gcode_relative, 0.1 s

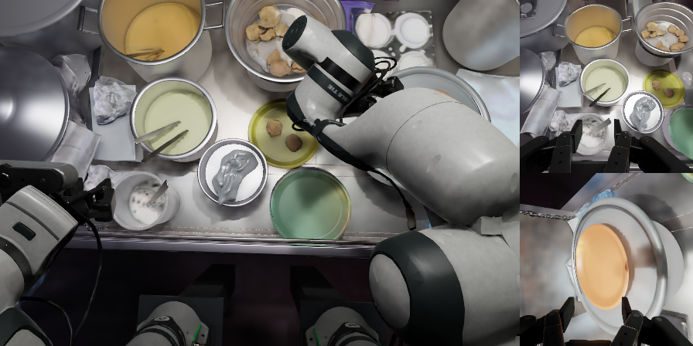R 602 -311 324, -12 -73 -67, 12 66 -74, 63. L 345 274 593, 48 1 -88, -2 -100 -3, 44. Camera 307 -11 1113, 13 2 -99, 3 -100 -1

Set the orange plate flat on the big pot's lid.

T1 G91 G1 X0.6 Y-0.9 Z-1.8 A0.0 B0.0 C0.0 S89.1
T2 G91 G1 X0.0 Y0.0 Z0.0 A0.0 B0.0 C0.0 S44.4
